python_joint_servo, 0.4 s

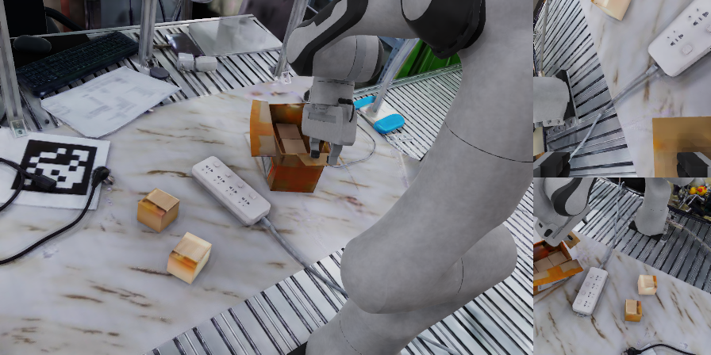R joints -15 12 -13 -132 2 107 -51, 344 -181 184, -52 28 -81, 75 -32 -59, 74. Camera -90 470 815, 47 -54 -69, -56 -79 24
arm.servo_j([-0.263, 0.205, -0.225, -2.301, 0.041, 1.873, -0.886])
arm.gripper.move(0.074)

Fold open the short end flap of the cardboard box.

arm.servo_j([-0.257, 0.205, -0.230, -2.316, 0.009, 1.905, -0.863])
arm.gripper.move(0.076)
